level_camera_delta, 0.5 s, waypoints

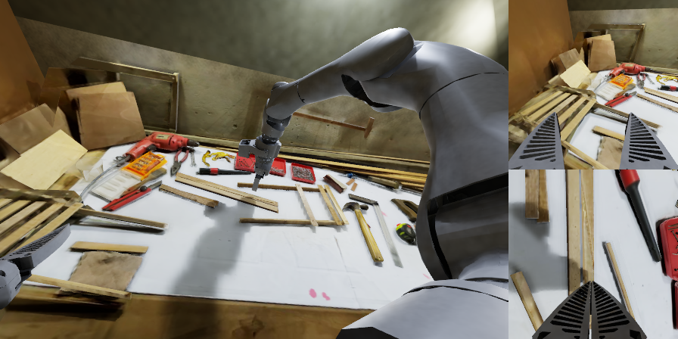R 122 568 608, 1 100 3, 21 -3 98, 0. L -347 409 214, -33 50 80, 92 0 38, 119. Base. Head -26 41. Camera 617, 13 61 78, 98 -21 0

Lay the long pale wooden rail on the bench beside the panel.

R501506497498500501528 L500501500499500500500 B500500500 E500500
